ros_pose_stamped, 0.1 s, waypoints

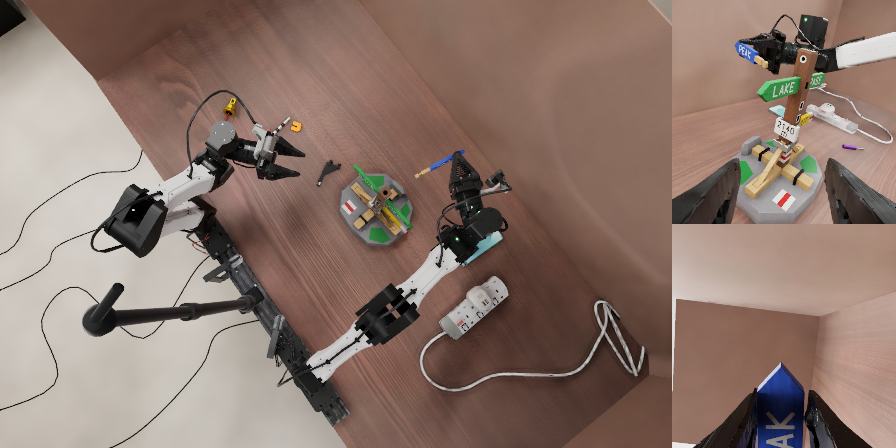R 614 -32 235, 39 92 -2, 9 -6 -99, 25. L 293 183 227, 65 -76 -2, -74 -65 17, 49. Camera 181 -132 1406, 8 12 -99, 81 -58 0
right_pose: {position: {x: 0.6142, y: -0.0323, z: 0.2353}, orientation: {x: -0.707, y: 0.104, z: -0.173, w: 0.678}}
right_gripper: {position: 0.0249}
left_pose: {position: {x: 0.2933, y: 0.1834, z: 0.2269}, orientation: {x: 0.673, y: -0.242, z: 0.610, w: 0.342}}
left_gripper: {position: 0.0494}

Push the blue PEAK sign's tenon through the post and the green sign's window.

right_pose: {position: {x: 0.5889, y: -0.0087, z: 0.2243}, orientation: {x: -0.703, y: 0.077, z: -0.086, w: 0.702}}
right_gripper: {position: 0.0137}
left_pose: {position: {x: 0.2935, y: 0.1834, z: 0.2274}, orientation: {x: 0.673, y: -0.241, z: 0.610, w: 0.342}}
left_gripper: {position: 0.0499}
